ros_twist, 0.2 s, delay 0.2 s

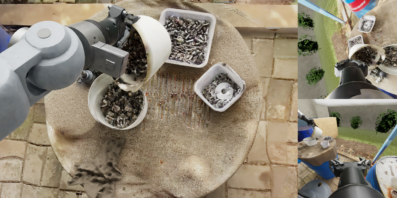R 309 -457 214, 76 31 -57, 39 -92 2, 102. L 630 156 207, 57 -27 -77, -70 33 -63, 4. Camera 299 4 881, 22 17 -96, 3 -98 -17

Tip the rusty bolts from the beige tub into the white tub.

right_twist: {linear: {x: 0.000, y: 0.000, z: 0.000}, angular: {x: 0.00, y: 0.00, z: 0.00}}
right_gripper: {position: 0.102}
left_twist: {linear: {x: -0.020, y: 0.006, z: 0.022}, angular: {x: -0.07, y: -0.20, z: 0.03}}
left_gripper: {position: 0.000}
